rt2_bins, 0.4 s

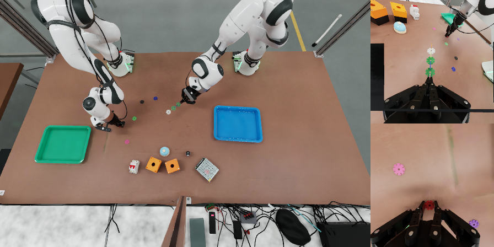R 493 -460 13, 0 0 -100, -20 -98 0, 30. L 352 -7 110, 14 -64 -76, -69 -61 38, 2. Camera 848 29 1043, -34 -1 -94, 0 100 -1

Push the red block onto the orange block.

0 128 128 131 128 129 131 254 128 128 128 128 128 128 255
